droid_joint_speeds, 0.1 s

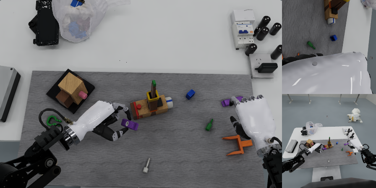R joints 56 -67 -13 116 -115 -31 -44, 404 -249 197, 40 49 -77, 83 17 54, 30, tips -56 112 185, -63 167 204, -63 120 151, -83 124 141, -103 129 132. L joints -28 31 -27 -88 83 12 -9, 367 46 178, -18 -93 -33, 94 -26 23, 20, tips 37 116 187, 39 174 198, 43 127 147, 64 131 139, 85 135 132. Camera 150 3 977, 36 1 -93, 2 -100 0

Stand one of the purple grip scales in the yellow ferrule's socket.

[0.00, 0.00, 0.00, 0.00, 0.00, 0.00, 0.00, 0.63, 0.000, 0.000, 0.000, 0.000, 0.000, 0.000, 0.000, 0.000, 0.000, 0.000, 0.000, 0.000, 0.000, 0.000, 0.000, 0.14, -0.31, -0.20, 0.23, -0.41, 0.11, -0.15, 1.00, 0.000, 0.000, 0.000, 0.000, 0.000, 0.000, 0.000, 0.000, 0.000, 0.000, 0.000, 0.000, 0.000, 0.000, 0.000]
